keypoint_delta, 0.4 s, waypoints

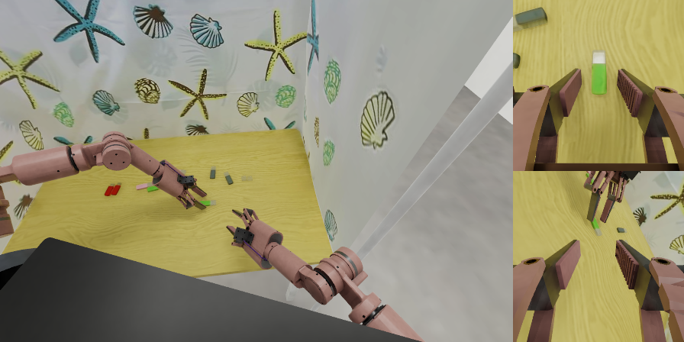R -65 632 343, -53 51 68, 33 -62 71, 42. L -186 703 458, 51 86 4, 9 0 -100, 43. Base. Head 15 50. Camera 728, 0 77 64, 100 0 0

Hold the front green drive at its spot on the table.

R500500500498502496501497503 L500503500501499497500499506 B500500500 E500499
